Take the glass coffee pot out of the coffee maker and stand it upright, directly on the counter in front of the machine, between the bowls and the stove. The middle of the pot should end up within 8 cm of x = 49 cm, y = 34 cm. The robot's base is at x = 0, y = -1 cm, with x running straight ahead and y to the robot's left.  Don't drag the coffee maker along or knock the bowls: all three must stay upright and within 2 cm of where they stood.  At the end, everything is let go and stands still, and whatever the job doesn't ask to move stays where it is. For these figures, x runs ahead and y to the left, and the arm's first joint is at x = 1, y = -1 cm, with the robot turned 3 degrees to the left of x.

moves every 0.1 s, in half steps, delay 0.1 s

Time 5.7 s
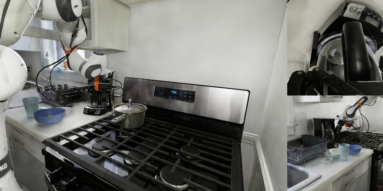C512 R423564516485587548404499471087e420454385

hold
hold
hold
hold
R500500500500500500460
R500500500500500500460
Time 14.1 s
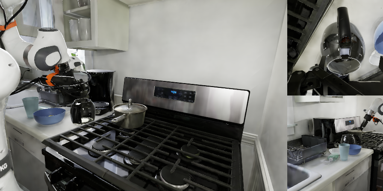C512 R407548449499586551400499500087e406424330

R506506501
R504504502
R504504502
R504504502
R502502504
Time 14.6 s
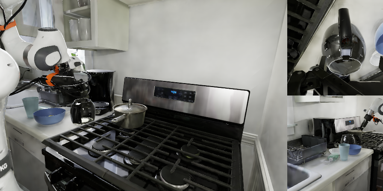C512 R408548449500586550400499501087e405424330

hold
R498502504
R498502504
hold
hold
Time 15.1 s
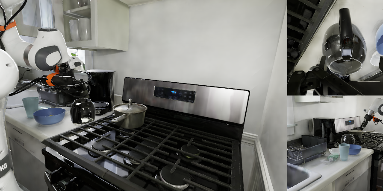C512 R408548449500586550400500500087e405424330

hold
hold
hold
R500498504
R500498504
hold
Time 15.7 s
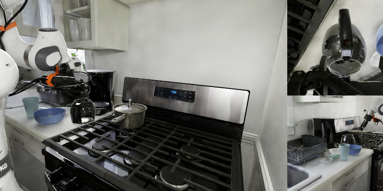C512 R408548449500587550400500500087e405424330

hold
hold
hold
hold
hold
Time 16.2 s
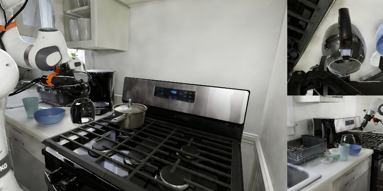C512 R408548449500587550400500500087e405424330

hold
hold
hold
hold
hold
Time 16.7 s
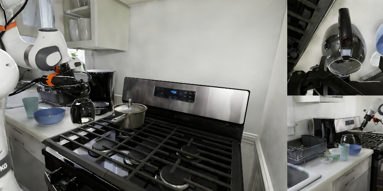C512 R408548449500587550400500500087e405424330

done
